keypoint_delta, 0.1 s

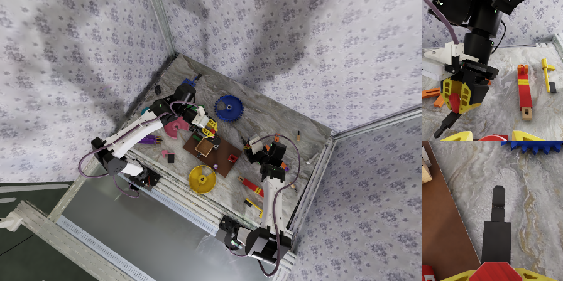R 190 809 154, -37 71 60, 87 3 50, 17. L 10 634 183, 83 25 -51, -52 1 -85, 19. Camera 942, 0 97 23, 100 0 0

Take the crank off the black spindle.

R512541517536496528509494506 L500500500510500517490500484
